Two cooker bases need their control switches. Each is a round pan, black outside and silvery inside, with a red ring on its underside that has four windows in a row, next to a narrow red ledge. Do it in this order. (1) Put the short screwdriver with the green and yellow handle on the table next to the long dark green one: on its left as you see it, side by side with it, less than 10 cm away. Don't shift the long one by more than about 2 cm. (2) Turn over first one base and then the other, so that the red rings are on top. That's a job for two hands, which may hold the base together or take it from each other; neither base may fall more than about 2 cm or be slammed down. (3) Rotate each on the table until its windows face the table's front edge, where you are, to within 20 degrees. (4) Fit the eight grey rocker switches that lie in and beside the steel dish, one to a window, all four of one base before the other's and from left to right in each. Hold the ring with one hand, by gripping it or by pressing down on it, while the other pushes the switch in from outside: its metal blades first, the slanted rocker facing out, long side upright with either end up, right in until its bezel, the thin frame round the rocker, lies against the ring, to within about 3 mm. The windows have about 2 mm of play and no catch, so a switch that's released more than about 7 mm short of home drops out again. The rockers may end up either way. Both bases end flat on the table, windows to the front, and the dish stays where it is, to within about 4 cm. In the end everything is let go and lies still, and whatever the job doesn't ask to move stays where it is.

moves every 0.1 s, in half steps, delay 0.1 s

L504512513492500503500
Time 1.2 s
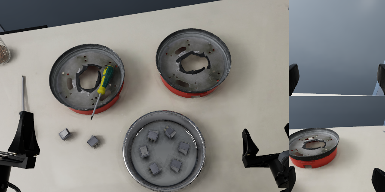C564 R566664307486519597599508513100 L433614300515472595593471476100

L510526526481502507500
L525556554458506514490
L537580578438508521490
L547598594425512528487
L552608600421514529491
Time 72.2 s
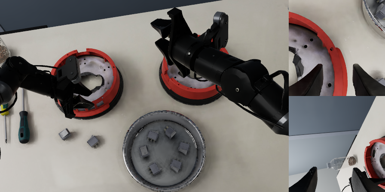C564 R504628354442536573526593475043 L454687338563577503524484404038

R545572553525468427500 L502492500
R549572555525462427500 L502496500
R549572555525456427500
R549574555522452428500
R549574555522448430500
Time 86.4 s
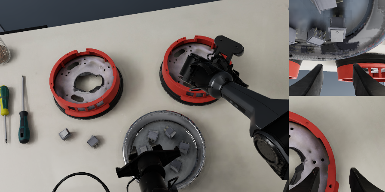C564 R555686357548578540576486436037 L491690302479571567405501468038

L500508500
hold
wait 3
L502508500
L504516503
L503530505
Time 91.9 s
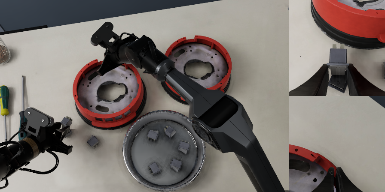C564 R462691378448575541561499579000 L433699322536570562588497453024

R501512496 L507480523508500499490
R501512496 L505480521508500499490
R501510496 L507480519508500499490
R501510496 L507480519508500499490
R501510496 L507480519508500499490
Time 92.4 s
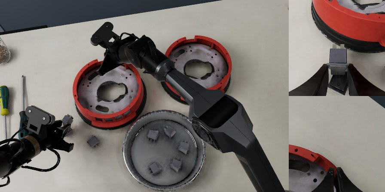C564 R462691378448575541561499579000 L433699323535569563589496454024

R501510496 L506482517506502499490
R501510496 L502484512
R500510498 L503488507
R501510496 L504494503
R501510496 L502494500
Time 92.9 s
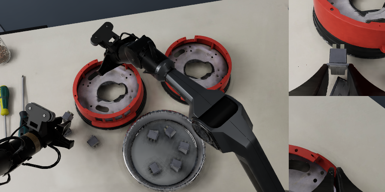C564 R461691378448575541561499579000 L434698325536568564589497454024

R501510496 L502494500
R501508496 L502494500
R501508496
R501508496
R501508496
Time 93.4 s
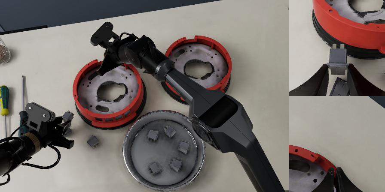C564 R461691378448575541561499579000 L434697325536567564588497453024

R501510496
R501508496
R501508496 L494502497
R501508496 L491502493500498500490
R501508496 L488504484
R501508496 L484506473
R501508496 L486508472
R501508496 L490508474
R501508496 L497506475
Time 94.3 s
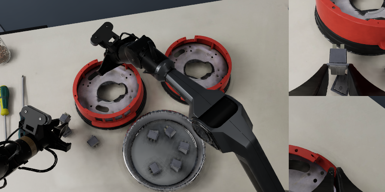C564 R461691378448575541561499579000 L432696323536567565589497454024

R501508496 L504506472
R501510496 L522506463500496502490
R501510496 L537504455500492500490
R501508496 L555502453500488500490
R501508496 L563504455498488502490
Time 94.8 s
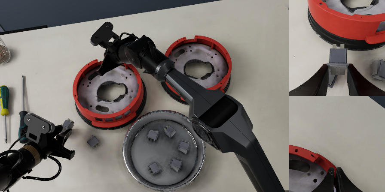C564 R461691378448575541561499579000 L438695316536565567589497455024

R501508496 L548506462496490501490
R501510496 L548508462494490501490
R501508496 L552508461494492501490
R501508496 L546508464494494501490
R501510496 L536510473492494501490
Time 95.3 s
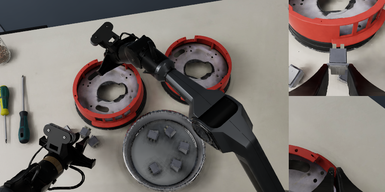C564 R461691378448575541561499579000 L451694311533564569591497459024

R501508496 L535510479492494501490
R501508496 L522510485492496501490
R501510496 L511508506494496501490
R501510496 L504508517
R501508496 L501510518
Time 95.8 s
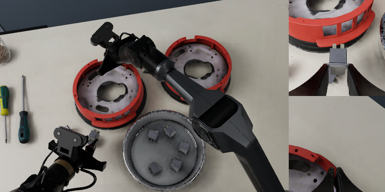C564 R461691378448575541561499579000 L456693310532565569592496461024

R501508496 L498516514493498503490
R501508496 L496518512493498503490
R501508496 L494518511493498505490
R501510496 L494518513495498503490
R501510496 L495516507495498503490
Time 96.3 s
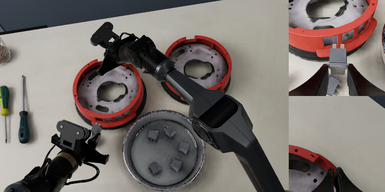C564 R461691378448575541561499579000 L457694314532565569592495462024

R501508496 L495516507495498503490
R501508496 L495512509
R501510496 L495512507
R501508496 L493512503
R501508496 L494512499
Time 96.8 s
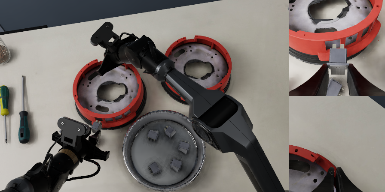C564 R461691378448575541561499579000 L457694316531565569592496462024

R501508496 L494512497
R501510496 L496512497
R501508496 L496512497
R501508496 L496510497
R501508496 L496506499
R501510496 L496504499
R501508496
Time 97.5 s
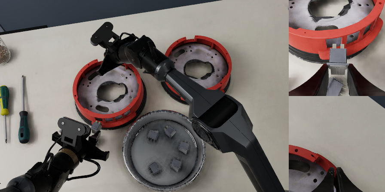C564 R461691378448575541561499579000 L457695316530566568593496463024

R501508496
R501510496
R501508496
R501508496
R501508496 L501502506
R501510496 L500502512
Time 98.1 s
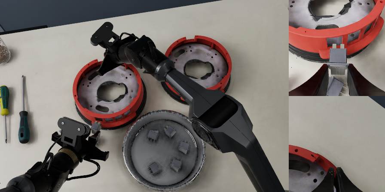C564 R461691378448575541561499579000 L456696316530567568593496462024

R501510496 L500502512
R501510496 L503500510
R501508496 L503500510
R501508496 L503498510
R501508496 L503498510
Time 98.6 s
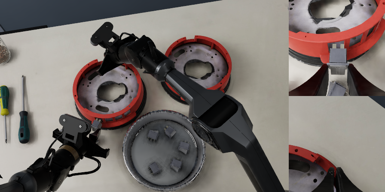C564 R461691378448575541561499579000 L457696318530567568592497462024

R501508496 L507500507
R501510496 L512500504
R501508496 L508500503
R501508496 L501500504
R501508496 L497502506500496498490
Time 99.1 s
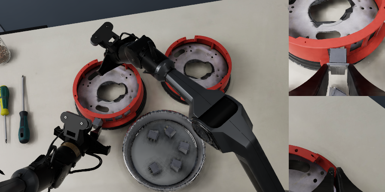C564 R461691378448575541561499579000 L457696320530567568592497462024

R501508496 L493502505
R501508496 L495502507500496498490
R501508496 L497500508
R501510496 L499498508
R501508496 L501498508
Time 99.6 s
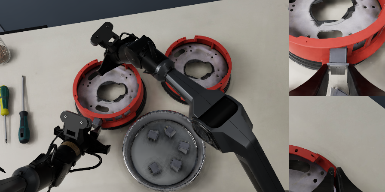C564 R461691378448575541561499579000 L457697320529568568593497463024

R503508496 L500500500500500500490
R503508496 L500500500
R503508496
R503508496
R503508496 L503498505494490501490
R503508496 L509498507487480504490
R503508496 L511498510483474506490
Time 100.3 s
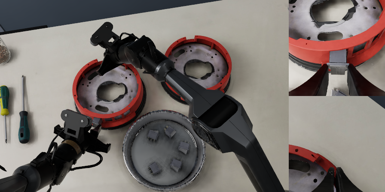C564 R461691378448574541561499579000 L457696322526569567594498466024

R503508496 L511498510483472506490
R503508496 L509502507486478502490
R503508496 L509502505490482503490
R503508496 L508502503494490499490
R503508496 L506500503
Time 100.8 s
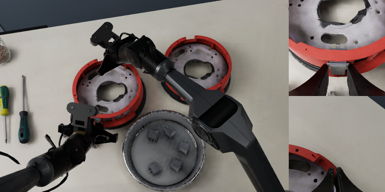C564 R461691378447574541561499579000 L458696324514576564598499480024

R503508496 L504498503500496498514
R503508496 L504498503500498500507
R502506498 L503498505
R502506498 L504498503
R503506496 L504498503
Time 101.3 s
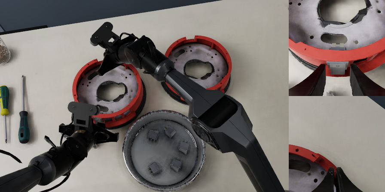C564 R461691378447574541561499579000 L459697324513576563598499481031

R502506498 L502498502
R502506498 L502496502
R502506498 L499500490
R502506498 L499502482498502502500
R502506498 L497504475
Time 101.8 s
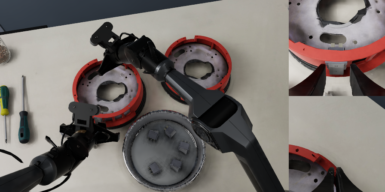C564 R461691378447574541561499579000 L459696324513576564598499481031

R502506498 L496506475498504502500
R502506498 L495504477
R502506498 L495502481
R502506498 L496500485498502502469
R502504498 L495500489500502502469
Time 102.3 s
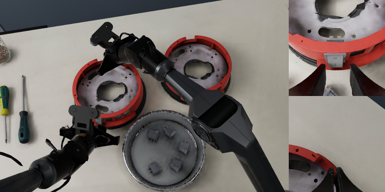C564 R461691378447574541561499579000 L459697321513577563598499480016

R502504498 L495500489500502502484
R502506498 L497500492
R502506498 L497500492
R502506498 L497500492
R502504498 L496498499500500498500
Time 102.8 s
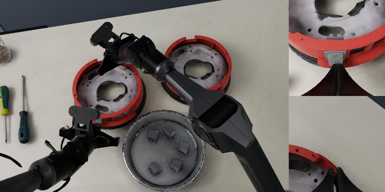C564 R461691378447574541561499579000 L459697321513577563598499480000

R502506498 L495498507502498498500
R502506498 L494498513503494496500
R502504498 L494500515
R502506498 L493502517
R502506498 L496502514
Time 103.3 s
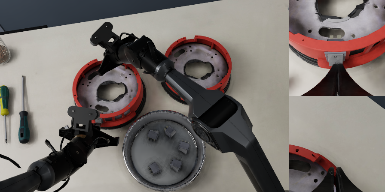C564 R461691378447574541561499579000 L459696321514576564598498481000

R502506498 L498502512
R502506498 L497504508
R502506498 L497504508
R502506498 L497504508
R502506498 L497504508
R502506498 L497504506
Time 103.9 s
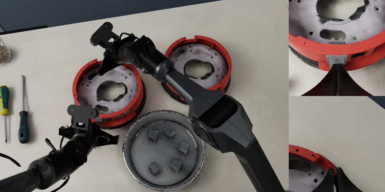C564 R461691378447574541561499579000 L459697322514576564598498481000

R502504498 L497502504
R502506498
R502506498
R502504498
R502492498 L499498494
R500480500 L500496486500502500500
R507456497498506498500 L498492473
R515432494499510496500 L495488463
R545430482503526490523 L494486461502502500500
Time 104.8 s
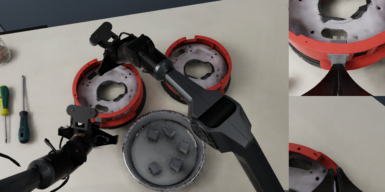C564 R462691377450577539562500579000 L457696321513576564598498482000

R575428472510538485523 L498488461
R589438470520544489535 L500492472
R590440479529544496522 L503494482
R559438498529530506510 L502496488
R532438515527520512500 L502496488
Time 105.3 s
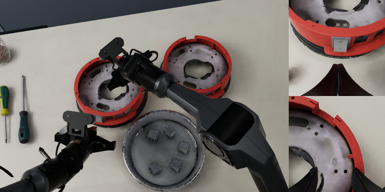C564 R479694364476584549577486562043 L457695318513576564598498482000

R512436526520510513500 L504496488
R502434527516506514500 L504496488
R496434526514502514500 L503496490
R494434525514502514500 L501498494
R494434525514502514500
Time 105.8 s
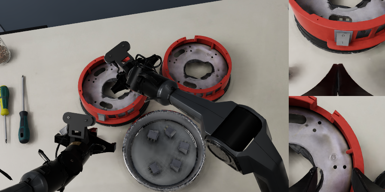C564 R481694364478582552579484559043 L457694316514575564598498481000

R494434525514502514500
R493442523512502512500
R495456520509500509500
R494474511505500507500
R493486505
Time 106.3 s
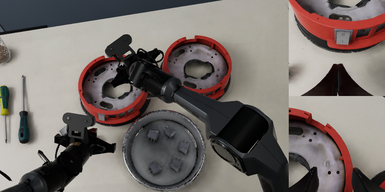C564 R481687368475578557581485557043 L457694316514575564598498481000

R494494501
R496498499
hold
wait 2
R507498505498502500500
R519494511496506499500
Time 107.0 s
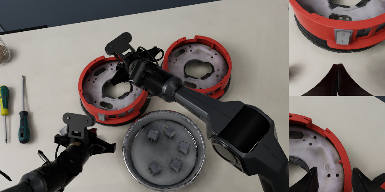C564 R480686368474577558581485557043 L457694316514575564598498481000

R530496516494510499500
R540504518490512499500
R535510511490510497500
R525516506492506497500
R516524500494502497500
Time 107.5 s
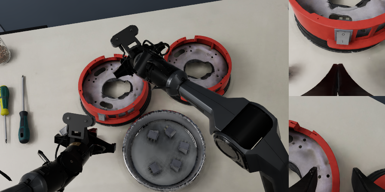C564 R485684372476579557584488552043 L457694316514575564598498481000

R510530497
R510544497
R510558497
R512566500
R514570500497502495500
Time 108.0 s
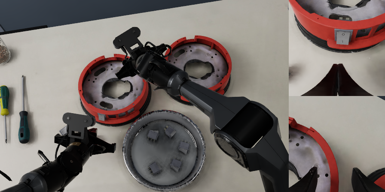C564 R486689372475579556584489553043 L457694316514575564598498481000

R512562500497502495500
R512552500
R510538499
R510528499
R510524497
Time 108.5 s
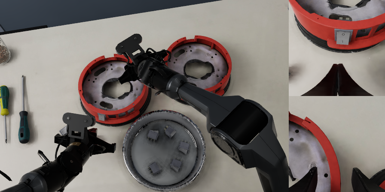C564 R486694372476579557584489552043 L457694316514575564598498481000

R510524497
R510524497
R510524497
R508520497
R505512497
